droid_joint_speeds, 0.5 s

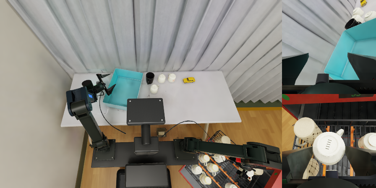R joints -103 143 65 22 13 -150, -141 -703 -29, -33 -49 -80, -70 70 -14, 66. L joints 17 117 48 48 63 -110, 449 231 205, 69 -71 -16, -53 -34 -78, 84. Camera -84 23 993, 47 0 -88, 0 -100 0

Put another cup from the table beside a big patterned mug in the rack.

[-0.09, 0.42, 0.37, 0.12, 0.12, -0.22, 0.71, 0.00, 0.00, 0.00, 0.00, 0.00, 0.00, 0.00]
